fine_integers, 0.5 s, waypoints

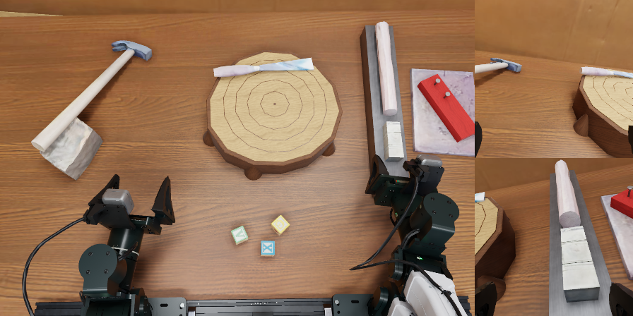R 289 -287 116, 94 -3 -34, -9 -99 -15, 75. L 239 221 179, 98 -15 -11, -13 -97 19, 98. Camera 32 38 900, 33 0 -94, -2 -100 -1
28935,-28654,11574,-25050,2401,-17568,7538,23856,22145,17906,21832,413,19343,9800

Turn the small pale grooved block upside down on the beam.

31958,-30211,11432,-26166,1006,-17518,7118,23856,22145,17907,21832,412,19344,9800
